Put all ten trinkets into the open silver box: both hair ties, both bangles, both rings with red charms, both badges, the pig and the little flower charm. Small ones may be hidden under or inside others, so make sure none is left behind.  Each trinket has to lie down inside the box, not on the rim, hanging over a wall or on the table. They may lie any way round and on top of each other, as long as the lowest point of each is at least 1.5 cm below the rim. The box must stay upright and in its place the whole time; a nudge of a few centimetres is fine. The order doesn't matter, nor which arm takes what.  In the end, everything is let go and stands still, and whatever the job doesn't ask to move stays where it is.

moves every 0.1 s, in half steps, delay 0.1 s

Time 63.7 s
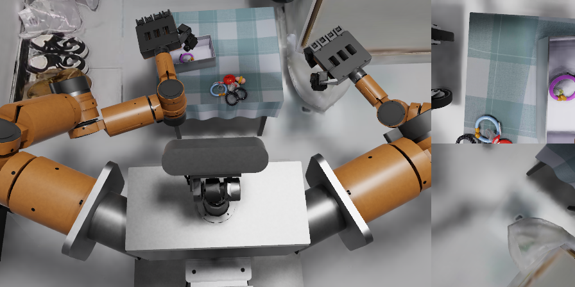C571 R580788420492599507495507400034e685741342 L465789447536593505426526562076e403755357

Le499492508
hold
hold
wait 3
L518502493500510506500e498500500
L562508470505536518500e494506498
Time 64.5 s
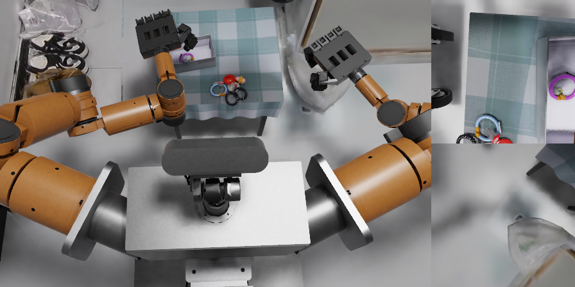C571 R580788420492599507495507400034e685741342 L466789446535593504427525563077e403754358

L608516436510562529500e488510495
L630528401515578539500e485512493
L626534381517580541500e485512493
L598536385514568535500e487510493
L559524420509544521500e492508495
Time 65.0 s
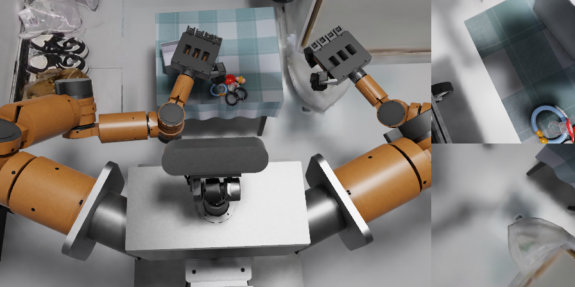C571 R580788420492599507495507400034e685741342 L495795424505600503475499597077e399757357

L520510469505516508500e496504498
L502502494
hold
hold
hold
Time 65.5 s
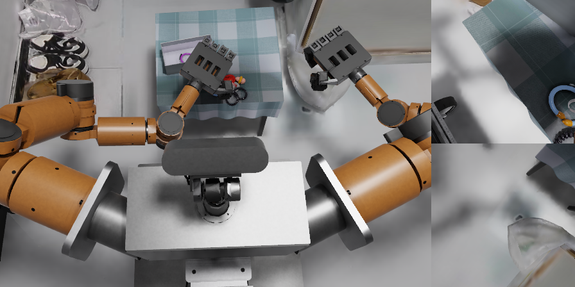C571 R580788420492599507495507400034e685741342 L500797417499600506488494599077e399758356

hold
L496512498500496500500
L494524496500492500500
L492526495500492500500
L492524495500492500500
L492526495500492500500
L494528494500492500500
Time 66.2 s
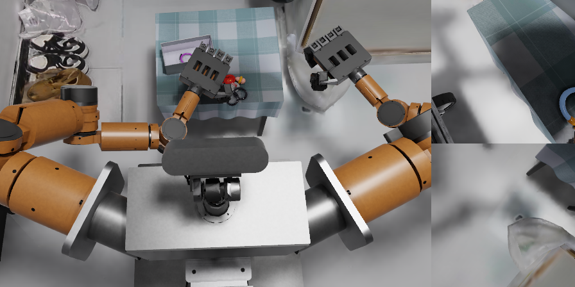C571 R580788420492599507495507400034e685741342 L498803416499600506481494598077e401759353

L494528494500492500500
L494526494500494500500
L496516496498496502500
L498518498
L500524498
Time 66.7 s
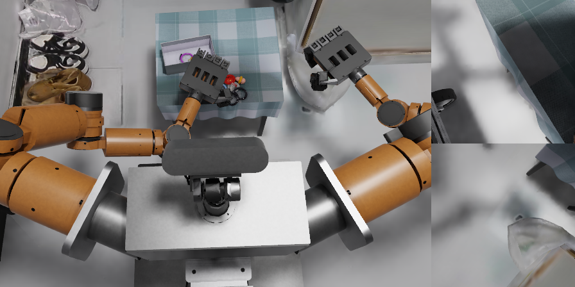C571 R580788420492599507495507400034e685741342 L496809415498600505475495597077e403760349

L498522498
L498516500
L500516500
L500510502500500500495
L498502504500500500495
